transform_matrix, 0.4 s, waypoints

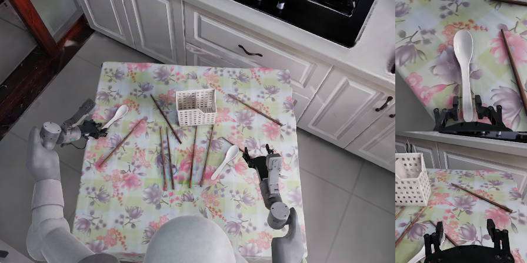R 456 -209 119, 95 16 -27, 17 -99 0, 70. L 569 393 27, 49 -43 -76, -66 -75 0, 27. Camera 39 1 1243, 40 0 -92, 2 -100 1
right matrix: 0.261 0.170 0.950 0.456 0.048 -0.985 0.163 -0.209 0.964 0.003 -0.266 0.119; gripper: 0.070
left matrix: 0.570 -0.659 0.490 0.569 -0.504 -0.752 -0.425 0.393 0.649 -0.005 -0.761 0.027; gripper: 0.027

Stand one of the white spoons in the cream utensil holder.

left matrix: 0.571 -0.660 0.488 0.569 -0.506 -0.751 -0.424 0.392 0.646 -0.004 -0.763 0.016; gripper: 0.026
